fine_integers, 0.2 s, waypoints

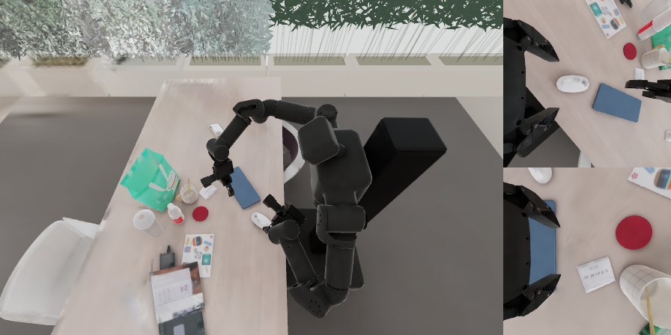R 462 -135 28, 0 0 -100, 56 -83 0, 108. L 209 73 86, 35 -24 -90, -57 -82 0, 108. Camera 280 528 1220, 3 -57 -82, -100 -5 0
46217,-13471,2810,30040,9163,15,10800,20925,7251,8596,28072,-8861,6281,10794

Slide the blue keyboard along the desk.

45931,-13479,938,30047,9152,-91,10798,20910,7246,8585,28078,-8833,6277,10791
